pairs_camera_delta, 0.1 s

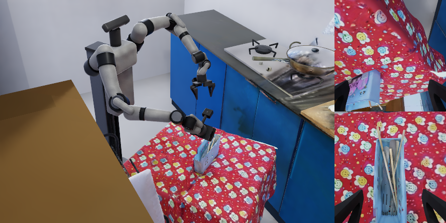R 196 113 1741, 38 28 88, 84 29 -45, 69. L 218 -90 2070, 13 96 24, 93 -20 30, 89. Camera 1278, 0 -83 -56

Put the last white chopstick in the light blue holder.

R: position x=-8 y=-3 z=-11 rotation rx=-1.2 ry=-1.1 rz=+0.8 grip=+1 | L: position x=+0 y=+0 z=+0 grip=-1
